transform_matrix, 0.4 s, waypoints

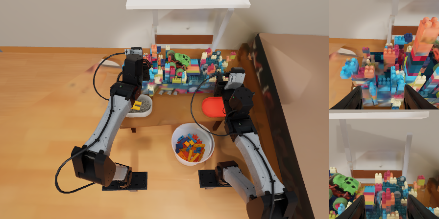R 349 -212 365, 100 0 -1, 0 -100 0, 42. L 427 147 343, 91 2 -42, 2 -100 0, 42. Camera -131 46 927, 50 -2 -87, -3 -100 0
right matrix: 0.013 -0.004 1.000 0.349 0.002 -1.000 -0.004 -0.212 1.000 0.002 -0.013 0.365; gripper: 0.042
left matrix: 0.418 0.025 0.908 0.427 0.013 -1.000 0.021 0.147 0.908 0.003 -0.419 0.343; gripper: 0.042

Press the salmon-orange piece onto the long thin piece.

right matrix: 0.012 -0.005 1.000 0.349 0.003 -1.000 -0.005 -0.211 1.000 0.003 -0.012 0.365; gripper: 0.043
left matrix: 0.398 0.003 0.917 0.420 -0.004 -1.000 0.005 0.149 0.917 -0.006 -0.398 0.349; gripper: 0.043
